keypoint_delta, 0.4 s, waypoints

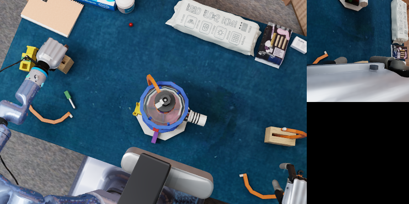R 373 1079 -40, -34 77 55, 29 -47 84, 41, tips -23 76 135, -29 135 135, -29 84 76, -47 87 73, -63 88 64. L -363 1300 385, 0 100 0, 53 0 85, 56, tips 33 70 137, 38 145 134, 36 85 76, 53 87 71, 71 91 66. Camera 1363, 0 99 17, 100 0 0

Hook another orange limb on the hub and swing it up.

R500500500498503494502497506t500500500i500500500 L500508500475501461523501538i500499500
